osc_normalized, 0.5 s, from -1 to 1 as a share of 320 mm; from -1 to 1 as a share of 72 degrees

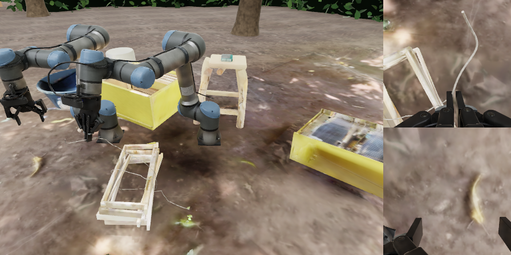R 311 -518 294, -1 0 -100, 33 -94 0, 87. L 482 -191 332, 31 -15 -94, -43 -90 1, 5. Camera 1219 207 854, -84 -1 -54, -1 100 0

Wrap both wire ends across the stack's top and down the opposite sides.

[-0.001, 0.004, -0.002, 0.000, 0.000, 0.000, -1.00, 0.044, -0.163, -0.387, 0.145, 0.147, -0.397, 1.00]
